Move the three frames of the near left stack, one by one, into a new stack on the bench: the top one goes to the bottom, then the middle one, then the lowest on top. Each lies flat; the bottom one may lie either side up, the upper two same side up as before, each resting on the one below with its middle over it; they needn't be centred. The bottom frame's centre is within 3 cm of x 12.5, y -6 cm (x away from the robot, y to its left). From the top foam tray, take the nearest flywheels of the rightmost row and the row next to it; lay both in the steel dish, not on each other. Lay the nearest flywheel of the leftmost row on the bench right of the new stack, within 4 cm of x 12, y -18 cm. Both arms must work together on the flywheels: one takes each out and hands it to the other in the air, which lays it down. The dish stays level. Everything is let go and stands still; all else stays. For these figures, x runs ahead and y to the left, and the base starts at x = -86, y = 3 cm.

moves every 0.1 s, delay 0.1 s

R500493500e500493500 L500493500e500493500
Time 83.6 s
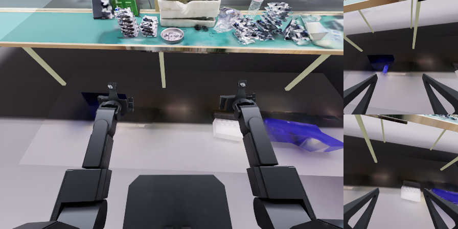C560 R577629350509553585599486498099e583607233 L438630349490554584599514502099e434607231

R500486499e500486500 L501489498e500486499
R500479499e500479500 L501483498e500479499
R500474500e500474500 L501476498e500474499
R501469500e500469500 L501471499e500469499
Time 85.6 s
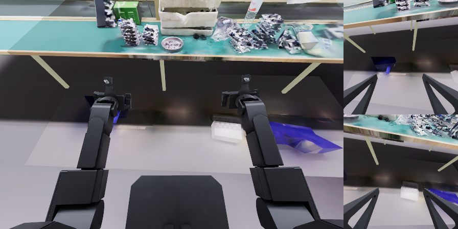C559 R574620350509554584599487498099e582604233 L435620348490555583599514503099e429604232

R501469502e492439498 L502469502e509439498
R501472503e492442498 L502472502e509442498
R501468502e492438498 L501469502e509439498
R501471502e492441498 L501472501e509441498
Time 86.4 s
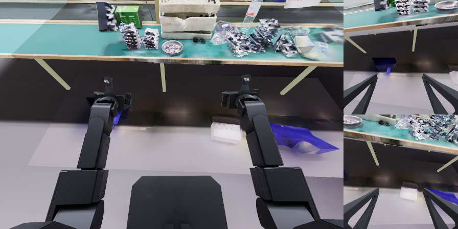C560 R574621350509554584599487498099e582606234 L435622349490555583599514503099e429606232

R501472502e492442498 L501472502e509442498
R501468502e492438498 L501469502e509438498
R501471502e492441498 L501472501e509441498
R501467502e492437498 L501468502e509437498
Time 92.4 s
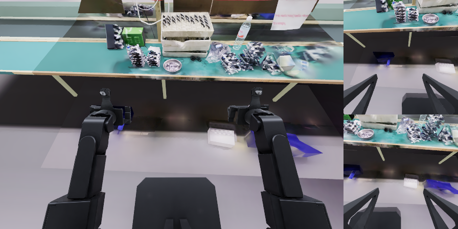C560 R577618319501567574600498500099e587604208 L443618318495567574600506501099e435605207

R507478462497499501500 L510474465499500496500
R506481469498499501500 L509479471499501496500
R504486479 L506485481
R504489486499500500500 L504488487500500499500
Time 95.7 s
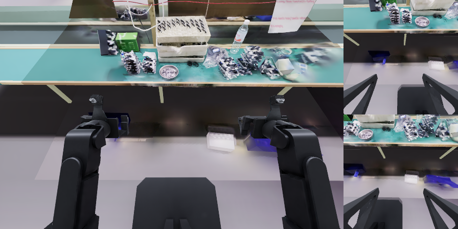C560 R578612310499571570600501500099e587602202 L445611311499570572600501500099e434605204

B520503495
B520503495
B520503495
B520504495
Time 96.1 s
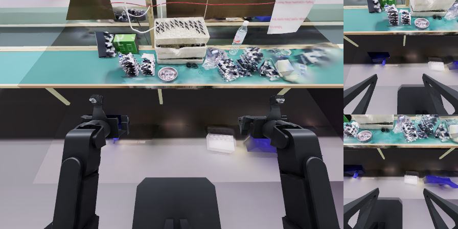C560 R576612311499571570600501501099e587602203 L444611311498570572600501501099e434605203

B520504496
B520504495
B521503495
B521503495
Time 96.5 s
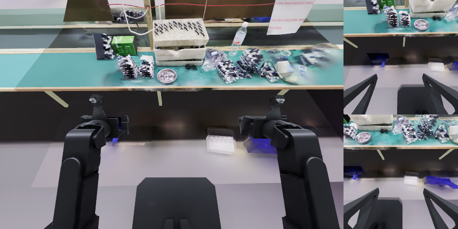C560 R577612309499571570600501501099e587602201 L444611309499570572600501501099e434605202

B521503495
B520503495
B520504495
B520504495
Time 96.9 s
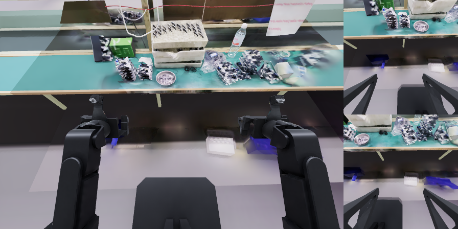C560 R578610310500571570600501499099e586600202 L445609312500570572600501499099e433603205

B520504495
B520503496
B520503495
B520503495
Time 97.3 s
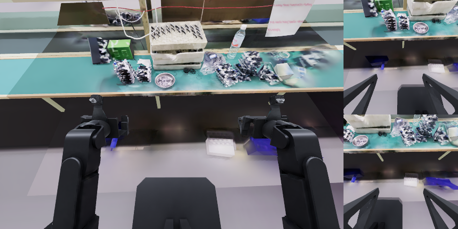C559 R574611309500571570600501499099e583601200 L441610311500570572600501499099e429604203

B520503495
B520503495
B521503495
B521504495
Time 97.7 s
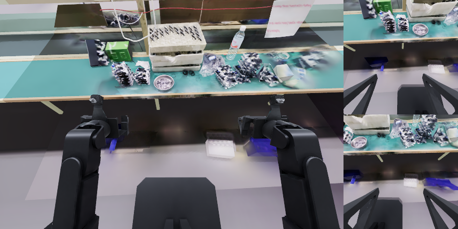C560 R576614309499571570600501500099e585604201 L443612310499570572600501500099e432607203

B521504495
B520504495
B520503495
B520503496
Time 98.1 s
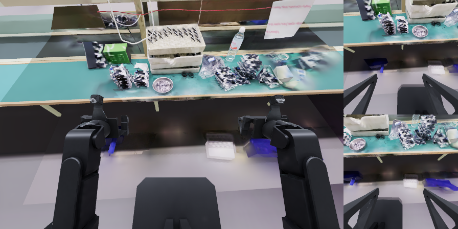C560 R577611309499571570600501500099e587601200 L444609309499570572600501500099e433604202

B520503496
B520503495
B520503495
B520503495
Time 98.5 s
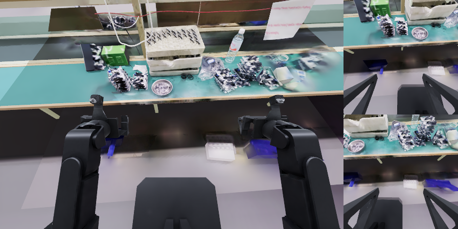C560 R576610309500571570600501500099e585601201 L443609311499570572600501500099e432603203

B520504495
B520504495
B520504495
B520503495
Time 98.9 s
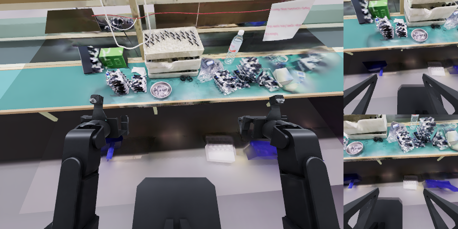C560 R574610310499571570600501500099e584600202 L442609311499570572600501500099e431603203

B520503495
B520503495
B520503495
B520503495
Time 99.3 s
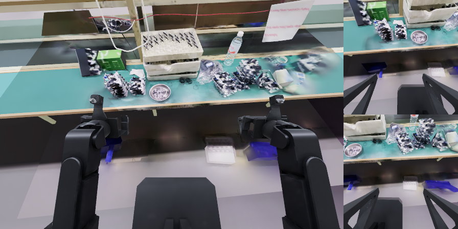C560 R577614306499571570600501500099e586604198 L444612307499570572600501500099e433607200

B521503495
B521503496
B521503496
B520503495
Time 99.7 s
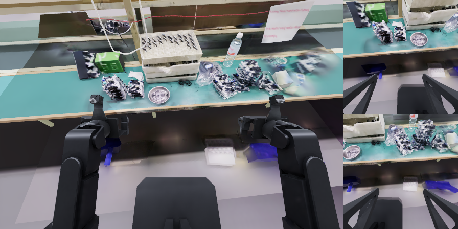C560 R576613309500571570600501499099e585603201 L444611311499570572600501499099e432606204

B520503495
B520503495
B520503495
B520503495
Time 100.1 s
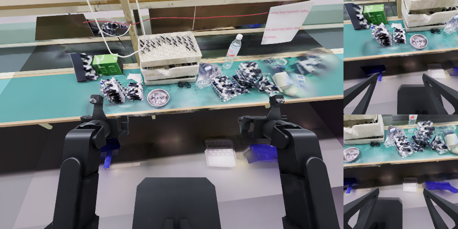C560 R574607306500571570600501500099e583597198 L441605308499570572600501500099e430600200

B520503495
B520503495
B520502495
B521502495
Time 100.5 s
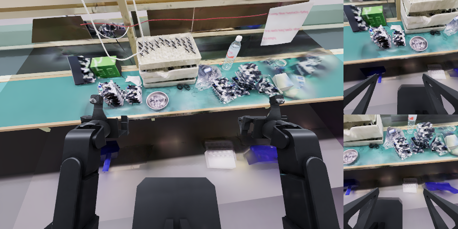C561 R575611311499571570600501501099e586601202 L443609311499570572600501501099e432604203

B521502495
B521502495
B521502496
B520502496
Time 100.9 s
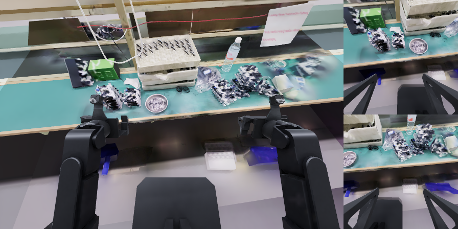C561 R578612312499571570600501500099e588603204 L446611313499570572600501500099e435605205

B520502495
B520502495
B520501495
B520501495
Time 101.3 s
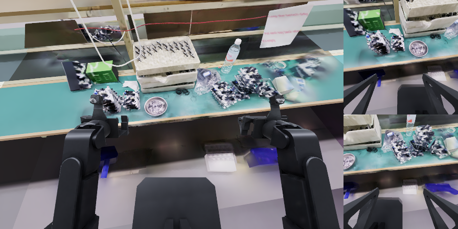C559 R576607315499571570600501500099e586597207 L443606316499570572600501501099e433600208

B520501495
B521501495
B521502495
B521502495
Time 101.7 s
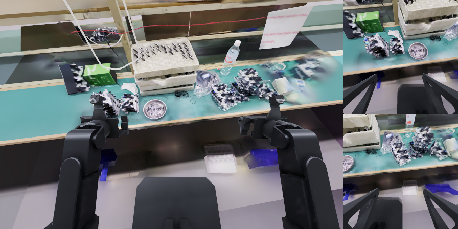C560 R576611307500571570600501499099e584601199 L443609310500570572600501499099e431604203

B521502495
B520502495
B520501495
B520501496
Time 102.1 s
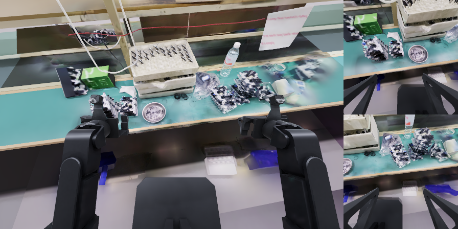C560 R578609310499571570600501500099e588599202 L446608311499570572600501500099e435602203

B520501496
B520501495
B521502495
B521502495
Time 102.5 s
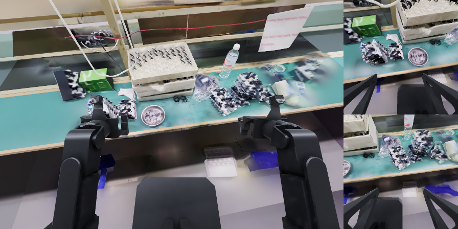C559 R579611310499571570600501501099e589601202 L446610311499570572600501501099e435604203

B521502495
B521502495
B520501495
B520501495
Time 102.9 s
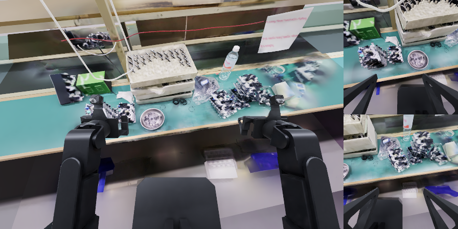C559 R576613305499571570600501500099e586603197 L443611306499570572600501500099e432606198

B520501495
B520502495
B521502496
B521502495
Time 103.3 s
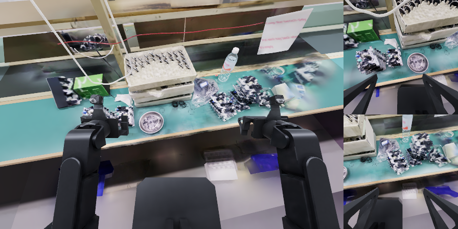C560 R576610305500571570600501499099e585600197 L444608308500570572600501499099e431603201

B521502495
B521501495
B520501495
B520501495
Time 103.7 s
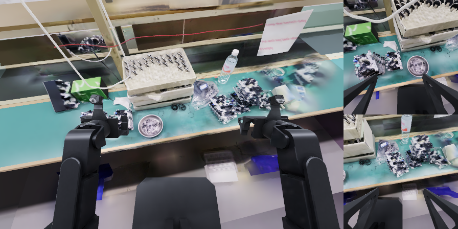C560 R576612310499571570600501500099e585602201 L443610311499570572600501500099e432605203

B515501497
B510501498
B506500499
hold
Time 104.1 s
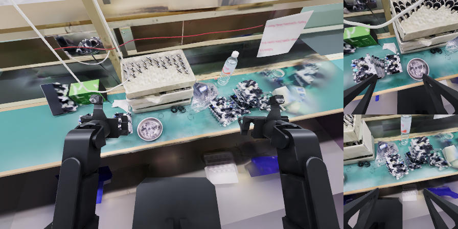C560 R576612310499571570600501500099e586602201 L443611311499570572600501500099e433605203

hold
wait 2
L499505501498499499500
L498510503496497499500
L496522507491494499500
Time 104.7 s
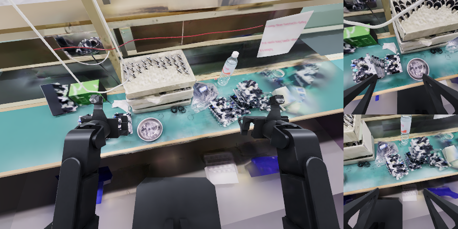C559 R574615314499571570600501501099e585605206 L441614313498571571600501502099e432608207

L495532512487492498500
L494540517485490497500
L493545517483489498500
L494543519482490497500
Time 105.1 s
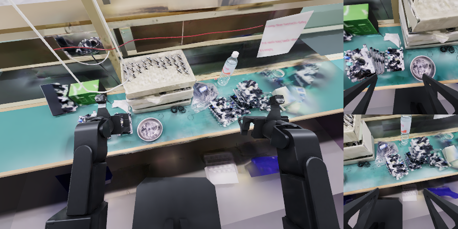C559 R574615314499571570600501501099e585605206 L438625317492582557599500514099e435611214

L493539521483491497500
L489528526486494498500
L488522528486496497500
L487513530488497498500
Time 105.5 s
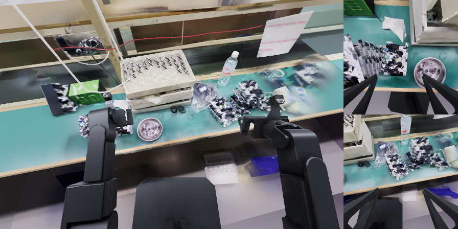C559 R574615314499571570600501501099e585605206 L435638324491592537597500524099e437612229

L487508530490498498500
L487506521493499499500
L488506513494499499500
L493505504496500499500
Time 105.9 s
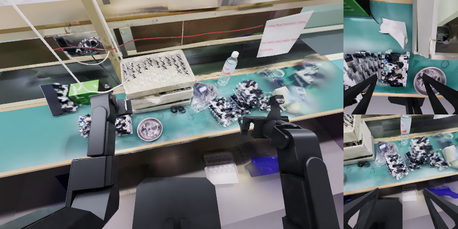C559 R574615314499571570600501501099e585605206 L432641334494596526597499525099e436610243

L495503503
L495500502
L495500501
L495500501
L495500502
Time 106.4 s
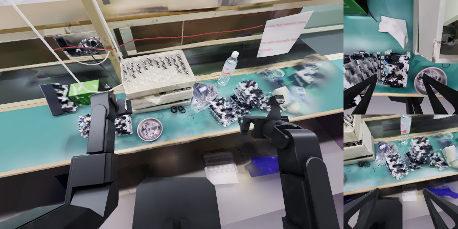C559 R574615314499571570600501501099e585605206 L432641335495597525597499525099e435610245

L496500502
L498499501
hold
hold
